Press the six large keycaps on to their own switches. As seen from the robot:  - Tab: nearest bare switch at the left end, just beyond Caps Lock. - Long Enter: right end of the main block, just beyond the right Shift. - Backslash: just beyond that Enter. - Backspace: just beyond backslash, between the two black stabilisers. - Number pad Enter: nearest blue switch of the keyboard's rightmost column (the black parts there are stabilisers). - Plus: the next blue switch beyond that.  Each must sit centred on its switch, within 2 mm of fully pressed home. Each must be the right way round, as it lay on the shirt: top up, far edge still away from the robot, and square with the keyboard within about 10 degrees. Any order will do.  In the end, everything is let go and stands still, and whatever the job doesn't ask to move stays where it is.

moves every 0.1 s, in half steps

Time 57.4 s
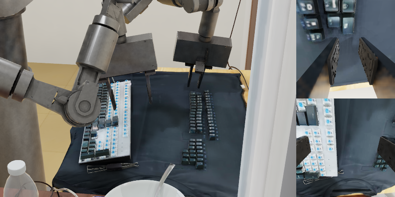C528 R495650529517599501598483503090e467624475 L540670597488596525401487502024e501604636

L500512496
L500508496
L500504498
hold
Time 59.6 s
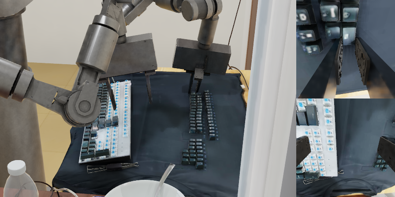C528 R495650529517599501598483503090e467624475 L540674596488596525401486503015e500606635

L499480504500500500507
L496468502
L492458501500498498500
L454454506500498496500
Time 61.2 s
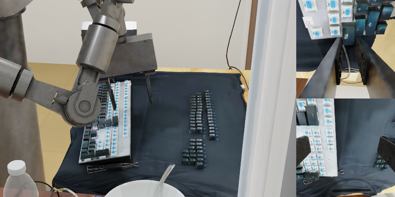C528 R495650529517599501598483503090e467624475 L474661603498597525400499495015e477637638

L494520503
L498516502
L498510500
L500504500
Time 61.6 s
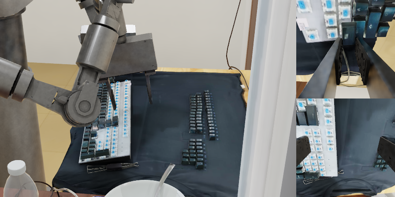C528 R495650529517599501598483503090e467624475 L473664603498597524400499495015e474639639

hold
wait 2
L502502502
L504504503
L504508503
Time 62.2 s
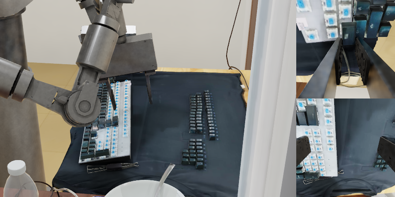C528 R495650529517599501598483503090e467624475 L474665604498597524400499495015e474639640

L504510503
L500510504
L498508502
L498506500
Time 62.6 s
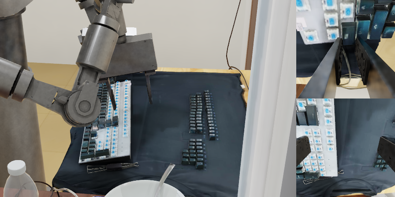C528 R495650529517599501598483503090e467624475 L474667604498597524400499495015e474640641

L500504500
hold
hold
hold
hold
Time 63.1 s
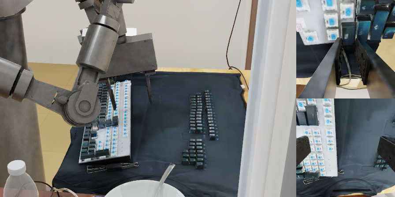C528 R495650529517599501598483503090e467624475 L474667604498597524400499495015e473640641

L500500500500502500514
L500500500500502500507
L498484498
L498470498
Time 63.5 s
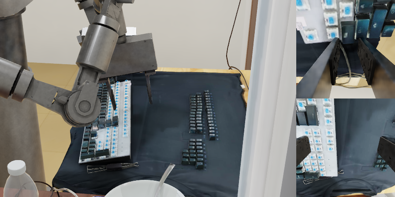C528 R495650529517599501598483503090e467624475 L473665604498597525400499496022e473640640

L493480491498500500484e512488486
L488496487498500500484e501496490
L493506495
L498510498
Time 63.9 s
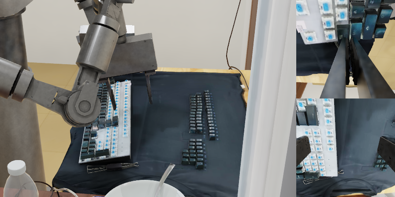C528 R495650529517599501598483503090e467624475 L472664602498597524400499496002e473640638

L502512500
L502512500
L502510502
L502508502
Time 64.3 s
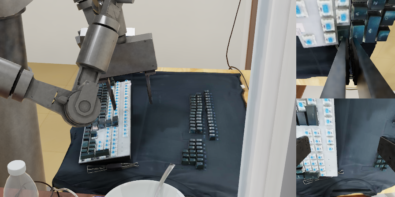C528 R495650529517599501598483503090e467624475 L473666602498597524400499496002e472641639

L500506500
L500504500
hold
hold
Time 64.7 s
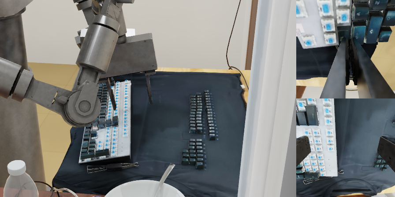C528 R495650529517599501598483503090e467624475 L473667602498597524400499496002e472641639

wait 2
L506486499
L510474497
L522464495500500500540
L530456494500500500540e554454497
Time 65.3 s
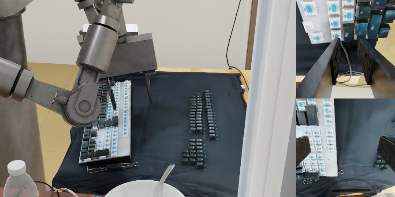C528 R495650529517599501598483503090e467624475 L475662602497597524400498496031e474638637

L542458495500500500529e567444508
L548466494500500498509
L550472494
L552474498e561442523
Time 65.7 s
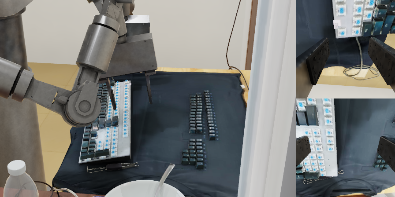C528 R495650529517599501598483503090e467624475 L485655601498597524400499496050e485629638

L542478497e560440529
L534482500
L516492498
L504498500
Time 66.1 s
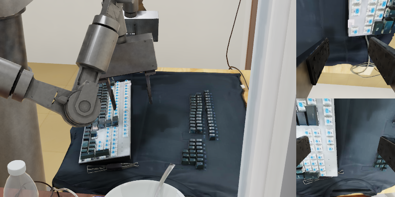C528 R495650529517599501598483503090e467624475 L490652600498597524400499495050e492621642

hold
hold
hold
hold
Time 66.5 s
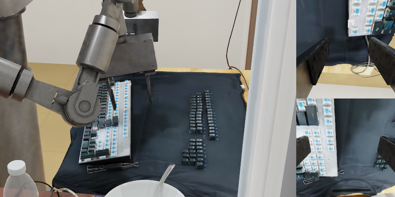C528 R495650529517599501598483503090e467624475 L490652600498597524400499495050e492621642

hold
hold
hold
hold
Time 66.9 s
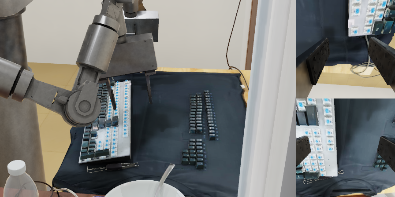C528 R495650529517599501598483503090e467624475 L490652600498597524400499495050e492621642

hold
hold
hold
hold
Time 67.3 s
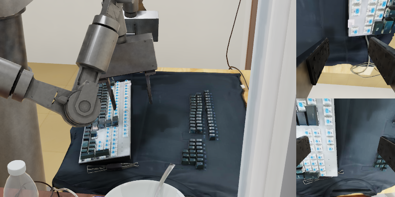C528 R495650529517599501598483503090e467624475 L490652600498597524400499495050e492621642

done
